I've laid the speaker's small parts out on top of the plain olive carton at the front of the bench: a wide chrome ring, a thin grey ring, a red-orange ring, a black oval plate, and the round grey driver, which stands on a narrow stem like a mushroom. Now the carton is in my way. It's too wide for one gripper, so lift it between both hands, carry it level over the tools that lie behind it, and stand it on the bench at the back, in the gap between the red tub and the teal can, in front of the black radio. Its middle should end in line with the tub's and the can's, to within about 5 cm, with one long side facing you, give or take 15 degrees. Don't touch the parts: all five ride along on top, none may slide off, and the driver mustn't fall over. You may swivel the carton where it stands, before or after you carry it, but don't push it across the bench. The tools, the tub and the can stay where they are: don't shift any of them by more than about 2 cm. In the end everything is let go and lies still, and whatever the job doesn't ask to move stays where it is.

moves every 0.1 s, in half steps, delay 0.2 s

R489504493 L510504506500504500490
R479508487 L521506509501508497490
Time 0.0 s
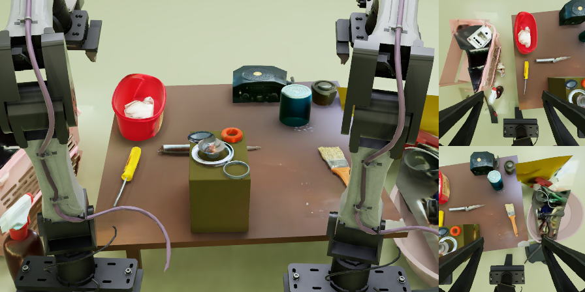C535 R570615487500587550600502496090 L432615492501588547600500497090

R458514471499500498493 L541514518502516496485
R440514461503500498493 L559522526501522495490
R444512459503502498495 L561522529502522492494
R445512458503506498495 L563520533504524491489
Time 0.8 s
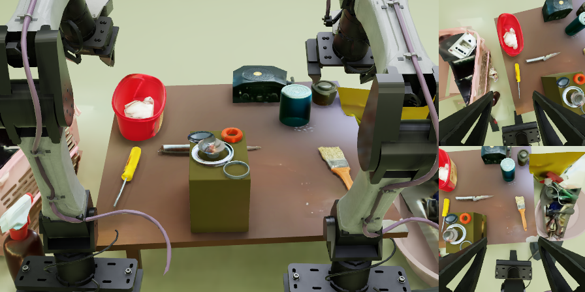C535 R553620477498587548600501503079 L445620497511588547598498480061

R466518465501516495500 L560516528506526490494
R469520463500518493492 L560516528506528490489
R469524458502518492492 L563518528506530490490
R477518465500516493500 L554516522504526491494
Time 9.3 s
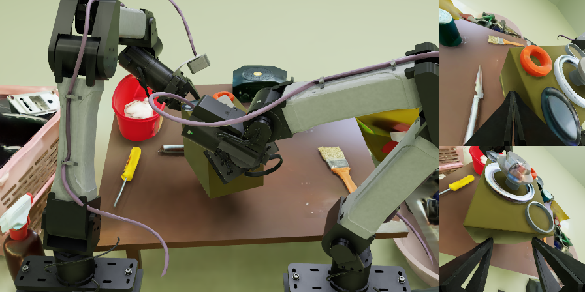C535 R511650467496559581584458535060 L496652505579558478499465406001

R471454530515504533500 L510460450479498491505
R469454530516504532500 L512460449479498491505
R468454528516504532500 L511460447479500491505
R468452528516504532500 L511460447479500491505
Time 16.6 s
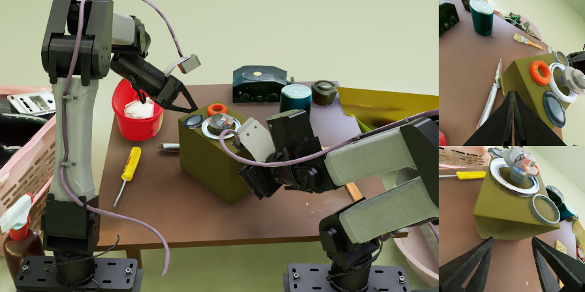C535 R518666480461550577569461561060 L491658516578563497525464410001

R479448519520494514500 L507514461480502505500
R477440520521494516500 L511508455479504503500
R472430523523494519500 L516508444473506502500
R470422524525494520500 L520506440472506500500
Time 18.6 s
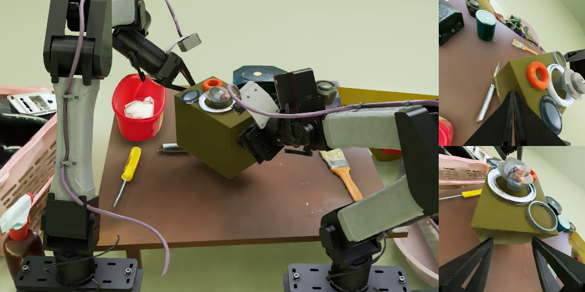C535 R517652488455552573567465566060 L490647518577563495529458414001

R466396533532486519500 L529488446468504489500
R465394532532486519500 L529488446468504489500
R464394530533488518500 L531488445468506489500
R464394530533488518500 L531488445468506489500
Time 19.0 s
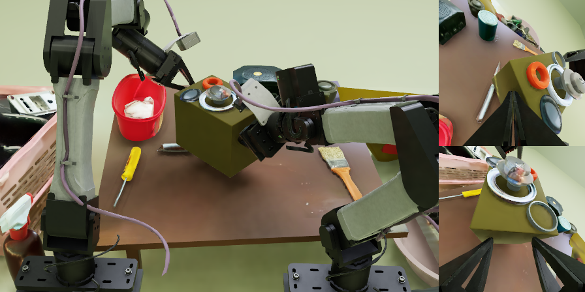C535 R517652489454553571565466568060 L490647519577563496531457415001

R464396530533488518500 L531488445470506488500
R464396530534488519500 L531488445470506488500
R464396530534488519500 L531488445471506489500
R464396530534488519500 L531488445471506489500
R463394531533486518500 L529494451471504489500
R464392533532482516500 L529498455471502489500
R463390540531476514500 L527500463471498489500
R462390545531470514500 L527502471472494488500
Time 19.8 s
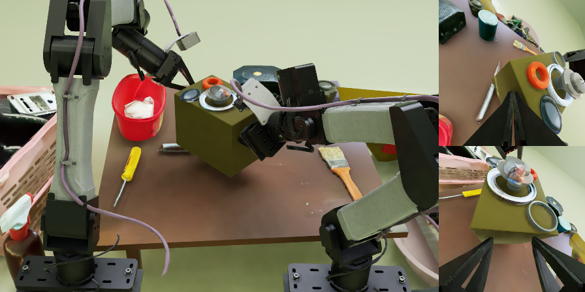C535 R517652489454553571565466568060 L490647519577563496531457415001

R462398554530464512500 L525498476472490488500
R463406561529458511500 L524492481473486490500
R466412568527452507500 L524486486476482491500
R468416572525446507500 L522484490478478490500
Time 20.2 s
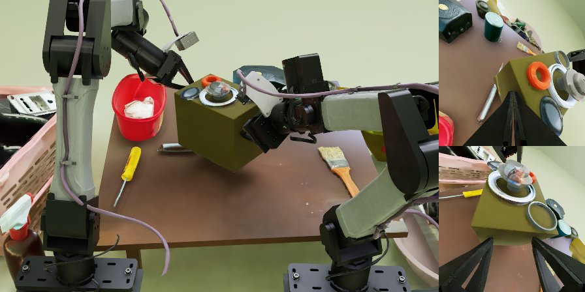C535 R518650493450554567561467572060 L489648522578563500536455418001

R465420576523440508500 L521486492482472492500
R463422579521436509500 L521482500484470493500
R463428584521434513500 L524474505489468493500
R462434587521434516500 L528470509492468493500
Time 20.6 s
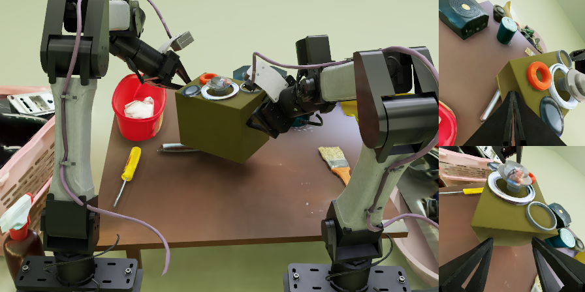C535 R520650503441558556548469582060 L487650527577563510549453427001

R460442579519436517500 L534468506492472491500
R461448571517440518500 L540464502494476490500
R459452561515444517500 L547464498495482487500
R458456552511448519500 L554464497496486486500
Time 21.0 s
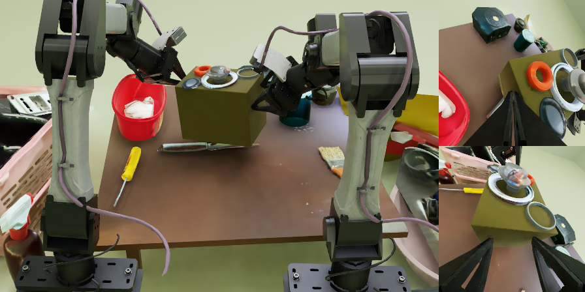C535 R521649518431559542530471591060 L484650535571565527565455439001

R457460546507452519500 L561464494498490485500
R457464541505456520500 L566464494501492486500
R452464537501458522500 L569464495501496486500
R450466534500460523500 L571464498501498486500
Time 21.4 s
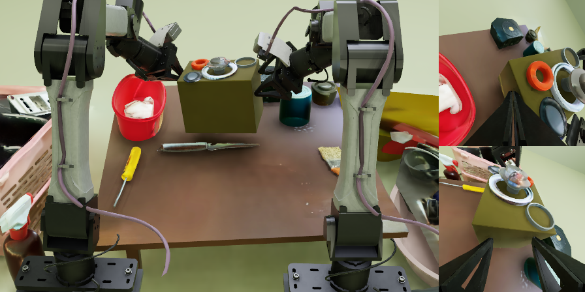C535 R522647530425558531515469594060 L482650540565566538574454451001

R446466531498464524500 L572466504503502485500
R444468528496466525500 L576470511504506486500
R440472528494472526500 L579476521501512486500
R438476529493476527500 L582484529499518487500
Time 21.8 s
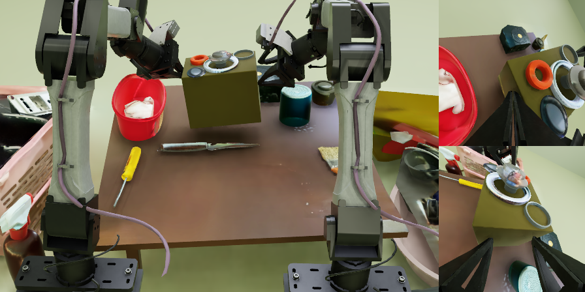C535 R523647541423559524504467594060 L482650544560566545580454461001

R434490529493478527500 L582500538499520487500
R430502534494480529500 L584514537499522487500
R428522523496480530500 L580530523502522487500
R425536511498480529500 L581542508504524486500
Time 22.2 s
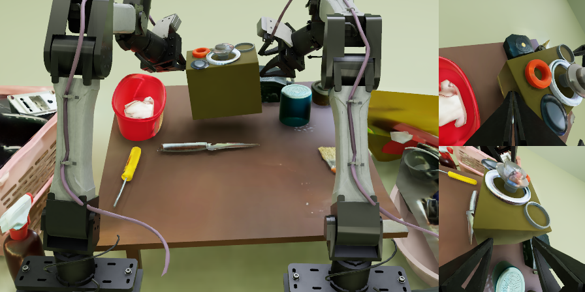C535 R524648553423559524501464593060 L483650554559565548581455463001

R423532491496480530500 L579542489501524486500
R424524484498480529500 L577540481503524485500
R424520477495480528500 L574538473501524486500
R424514477495480528500 L576534472501524486500
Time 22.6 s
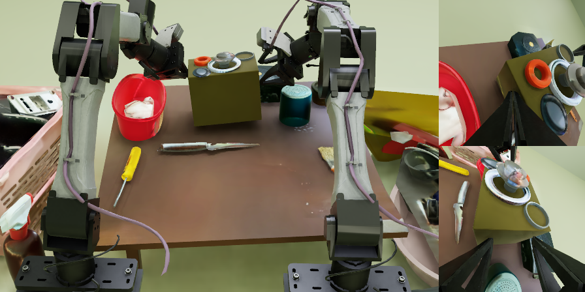C535 R525657558423560524501464593060 L483659558558566547581455464001

R425498479498480529500 L574522473501524486500
R425500479497480527500 L574530468497522488500
R426502476494482526500 L572538465493522488500
R428504475493482525500 L571542463491522489500
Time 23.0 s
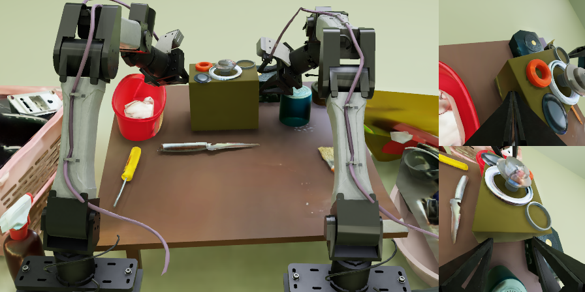C535 R525662558423559523501464593060 L483662559558565549581455462001

R427502473493482525500 L572542461490522490500
R428498475493482525500 L571542459489522488500
R428504472492482523500 L570548457487522489500
R430510471490482522500 L569552455485522490500
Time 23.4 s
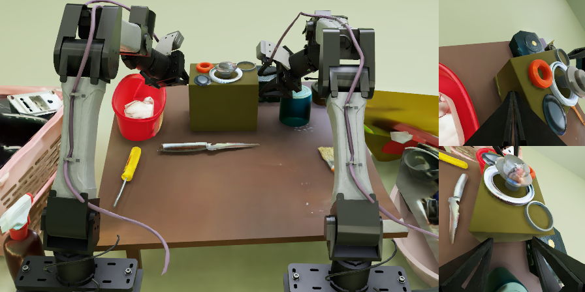C535 R524664558422558523501464593060 L483663560559564550581456461001

R431516469489484520500 L570558453482522489500
R431516469489484520500 L569558451481522490500
R431516469488484519500 L569558451481522490500
R431512469487484517500 L569556448481522490500
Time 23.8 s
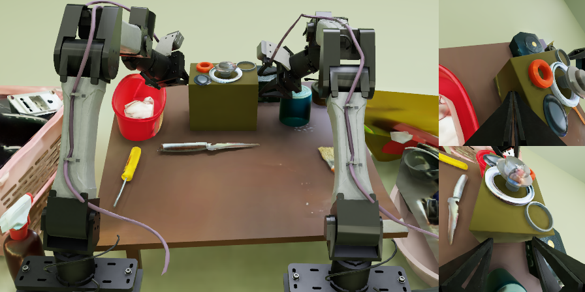C535 R524664558421557523501463593060 L484663560559563551581456461001

R430510467486484515500 L569556448481522490500
R431510469486484515500 L569556448481522490500
R431510469486484515500 L569556448479522491500
R431510469486484515500 L569556448479522491500
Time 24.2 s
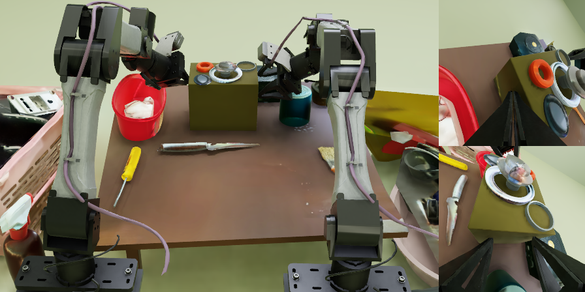C535 R524665558420555524501463593060 L484663560559563551581456461001

R430510467486484515500 L569556448479522491500
R431510469486484515500 L569556448479522491500
R442510471487486514500 L555550456482518492500
R453508474487488514500 L543544463485516495500
R466506478487490514500 L528534472489512497500
R480504482487492514500 L512526484494508497500
R488504484487494514500 L501520490496504500500
R497502488487496514500 L491514496498502501500
R507494489489496513500 L482508497
R517484493491496512500 L472502495
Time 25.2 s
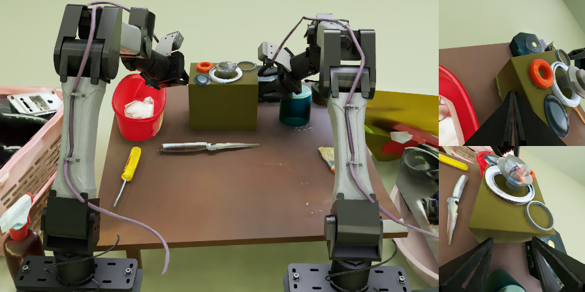C535 R524665558420555523501463593060 L483663560559563551581456460001

R519472484491494512500 L469484490
R530466476490496510500 L458466492501500502500
R531464461486496508500 L456444491
R527460454486496508500 L458418492509498504500
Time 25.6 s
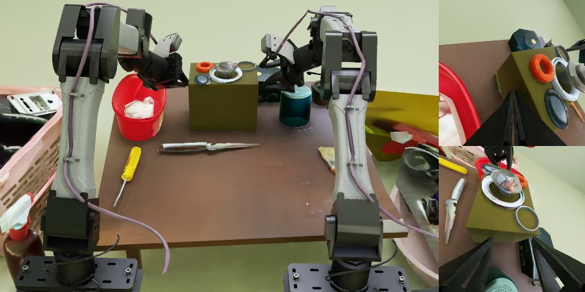C535 R526659560419553525501459591060 L482664558561563548579454460001

R516452452488496507500 L468404493513498502500
R508442454491496508500 L475400496514498504500
R504436459493496508500 L479418500513498502500
R501440462495496507500 L480436502511498503500
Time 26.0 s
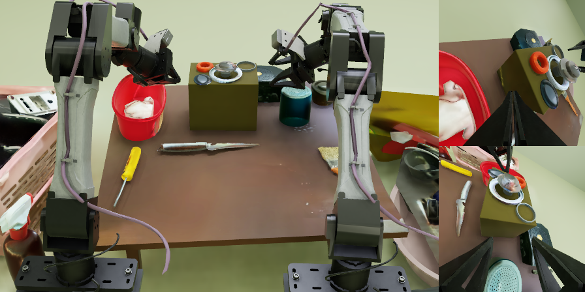C535 R531656557419553523501461592060 L477658556561564547579453461001

R500454468493498508500 L480454502509498504500
R498464473493498508500 L482460506509498504500
R498468476493498508500 L483458507509498504500
R499474478493498508500 L485456511511496503500
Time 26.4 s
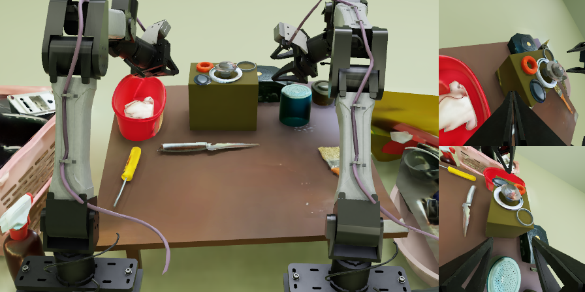C535 R532651555418553523500461592060 L477654555561564547579453460001

R499476478492498507500 L485458511511496503500
R499476478492498507500 L484462512512496505500
R500476479493500508500 L484462512512496505500
R500476484495500507500 L485462511511496503500
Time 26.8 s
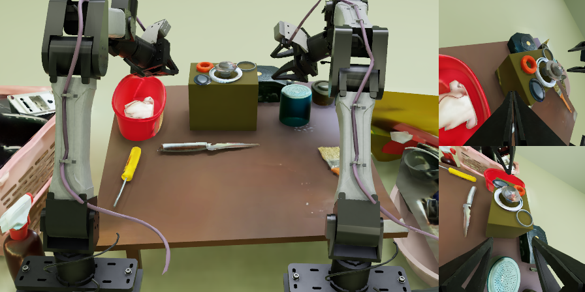C535 R532651554418553522500461592060 L477653555561564546579453460001

R499478487 L489472509509496504500
R498490492 L492486507506498503500
R497502495 L496502505
R497510499 L498510504
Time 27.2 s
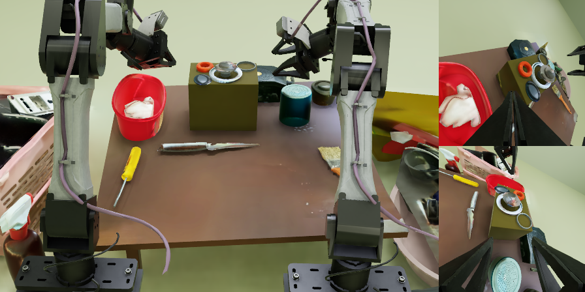C535 R532647552417551522501462593060 L475648555561562550579455459001

R498510501 L498510504
R498510501 L499508503
R498510501 L499508503
R498510501 L501508502
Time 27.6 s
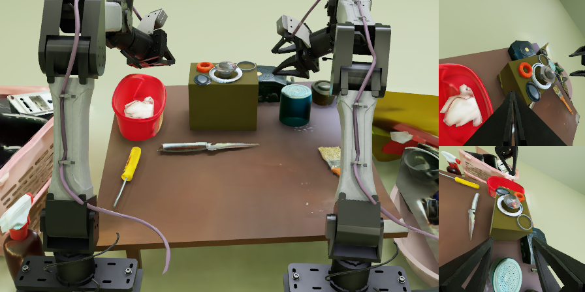C535 R532646552416550521501463593060 L475647556560562551580457459001

R498508501 L500508500
R498508501 L500510500
R501506502 L500510500
R501506502 L502510499
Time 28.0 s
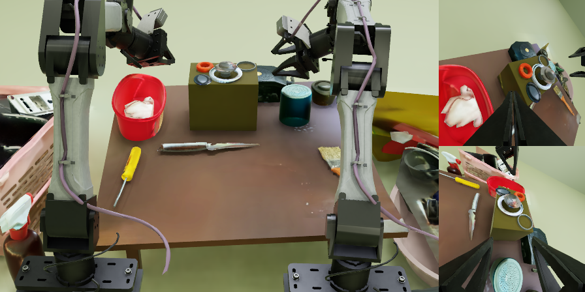C535 R532647552416550521501463593060 L475647556560562551580457458001

R501504502 L501510497
R499504503 L501510497
L501510497
L501510497
